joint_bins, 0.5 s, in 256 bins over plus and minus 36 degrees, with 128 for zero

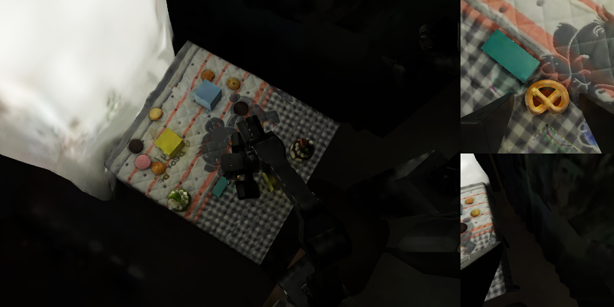R joints 1 70 75 -44 0 0, 355 -244 285, 77 1 -63, 2 -100 0, 86. L joints -14 116 80 -47 -23 -69, 403 218 26, 21 35 -92, 84 -54 -1, 66. Camera 266 352 1026, 18 -15 -97, -63 -78 0

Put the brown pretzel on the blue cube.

128 128 128 128 128 128 255 128 130 125 133 128 128 194
